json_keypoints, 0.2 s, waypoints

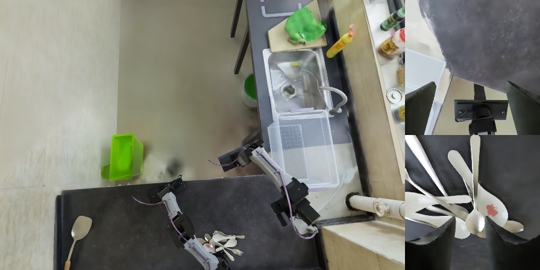R 416 -104 62, 21 -2 -98, -8 -100 0, 36. L 278 280 296, 47 0 -88, 3 -100 1, 87. Camera -5 -1 1348, -16 7 -99, 41 91 0
{"right": {"points": [390.2, -101.9, 178.8, 418.1, -76.3, 61.5, 413.4, -132.3, 61.7]}, "left": {"points": [221.1, 279.5, 402.2, 279.2, 226.5, 297.0, 276.5, 333.5, 296.0]}}

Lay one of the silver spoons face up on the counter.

{"right": {"points": [394.1, -108.7, 151.5, 414.3, -80.7, 33.2, 409.4, -136.4, 32.4]}}
